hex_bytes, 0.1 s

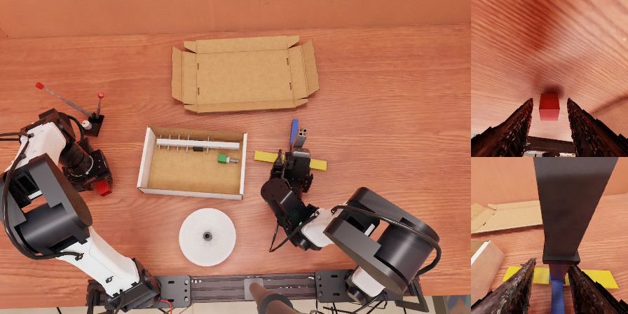R 132 824 284, 10 34 93, 99 3 -12, 44. L -369 857 226, 9 98 -16, 88 0 47, 49. Camera 885, -1 95 33, 100 1 0

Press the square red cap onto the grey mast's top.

84380C74980080080082F8008008007FD8157FF74D
